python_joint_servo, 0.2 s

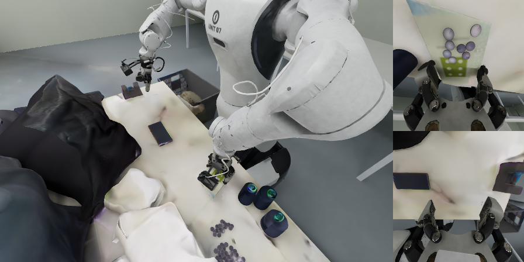R joints -45 -2 26 -124 -4 35 45, 340 -350 164, 35 2 -94, 5 -100 0, 109. L joints -9 -50 61 -117 -81 31 18, 220 241 39, 2 0 -100, 34 -94 1, 90. Camera 479 511 677, -33 -60 -73, -88 48 1
right.servo_j([-0.777, -0.042, 0.451, -2.163, -0.070, 0.611, 0.789])
right.gripper.move(0.109)
left.servo_j([-0.149, -0.880, 1.066, -2.036, -1.422, 0.547, 0.320])
left.gripper.move(0.090)

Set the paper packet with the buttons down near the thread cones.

right.gripper.move(0.110)
left.servo_j([-0.120, -0.885, 1.094, -1.970, -1.374, 0.510, 0.263])
left.gripper.move(0.088)
